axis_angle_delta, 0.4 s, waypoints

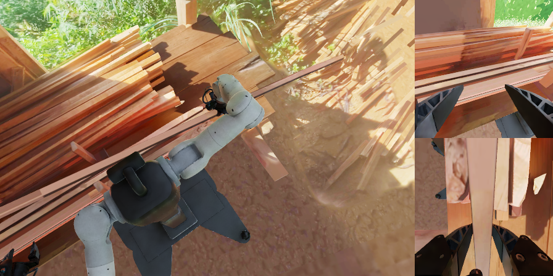R 213 -498 130, 1 15 -99, 100 -2 1, 31. L 117 541 270, 78 -23 -58, -30 -95 -1, 80. Camera -281 -94 1563, 27 -18 -95, -57 -82 0

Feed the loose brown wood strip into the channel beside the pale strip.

right position: 0.7 0.2 -0.4; rotation: 0.63 0.77 -0.01 0.5; gripper: 0.0
left position: 0.0 0.0 0.0
